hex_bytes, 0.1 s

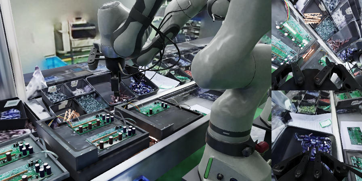R 14 447 1301, 28 80 52, 75 16 -65, 17. L -74 351 922, 2 94 34, 2 -34 94, 88. Camera 521, 0 36 93, 100 0 0

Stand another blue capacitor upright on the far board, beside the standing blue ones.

7F98058458028787F6CB9800800800800800800000
